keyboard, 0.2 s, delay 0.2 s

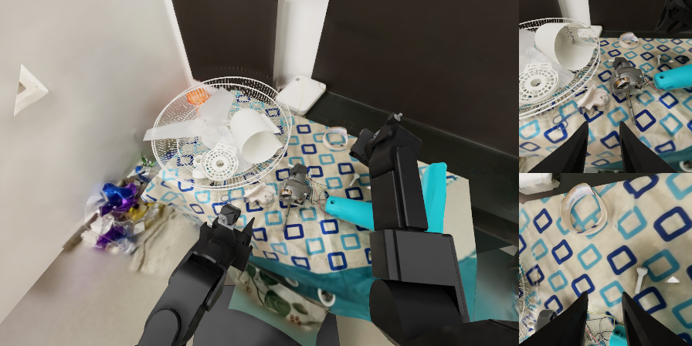R 273 535 365, -8 90 43, 83 30 -47, 34. L -33 477 162, 40 47 79, 89 0 -45, 30. Base. Camera 655, 0 87 50, 100 0 0

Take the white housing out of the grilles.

R> a10 r25 w10 i2 q2 j6
